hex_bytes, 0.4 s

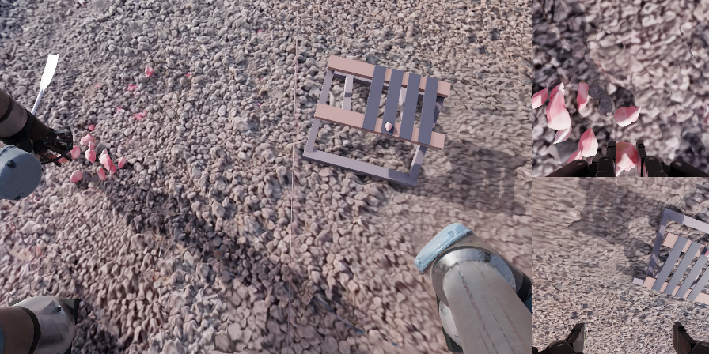R 523 346 332, -4 88 47, -100 -1 -5, 88. L -487 704 306, 0 100 -1, -88 -1 -48, 23. Camera 764, 1 94 34, 100 -1 0

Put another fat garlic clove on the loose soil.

80080080080080080000080380B805800800800FFD
